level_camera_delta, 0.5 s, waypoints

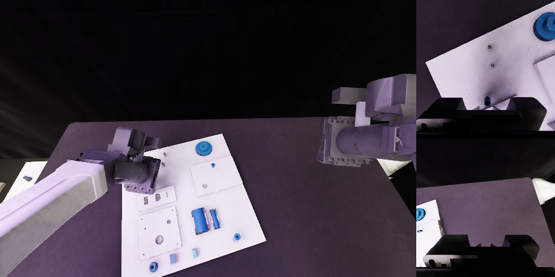R 280 396 216, 7 82 57, 99 -1 -11, 21. L -200 537 189, 4 94 33, 99 1 -16, 29. Camera 565, -2 81 58, 100 3 0

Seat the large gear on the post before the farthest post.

R500500500500500500499 L504478513510501497499
